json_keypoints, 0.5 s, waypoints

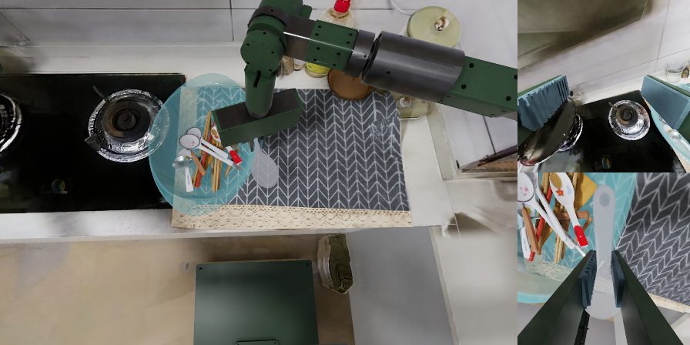R 458 -1 140, 0 0 -100, 29 -96 0, 17. L 458 377 419, 93 2 -36, -10 -95 -31, 86. Camera 226 19 682, 29 -4 -96, -3 -100 3
{"right": {"points": [457.8, -1.2, 259.8, 452.9, 17.0, 139.9, 463.7, -18.4, 139.8]}, "left": {"points": [346.0, 374.4, 462.2, 452.7, 326.5, 402.7, 463.2, 426.8, 435.3]}}

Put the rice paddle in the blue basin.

{"right": {"points": [485.2, 76.1, 234.5, 488.8, 86.3, 114.6, 483.1, 67.1, 114.5]}, "left": {"points": [346.3, 374.6, 462.2, 453.0, 326.7, 402.7, 463.5, 427.0, 435.4]}}
